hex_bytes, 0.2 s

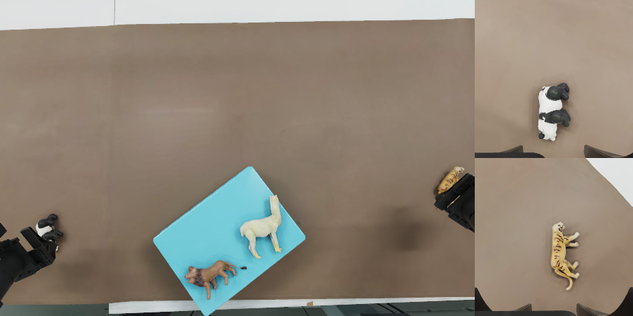R 515 773 -8, 31 85 42, 82 -2 -57, 55. L -504 785 -128, -20 87 45, 92 0 40, 74. Camera 865, -1 99 14, 100 1 0

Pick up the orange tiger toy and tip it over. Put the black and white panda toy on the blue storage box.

82282C82D7DA7EB82244C800800800800800800009
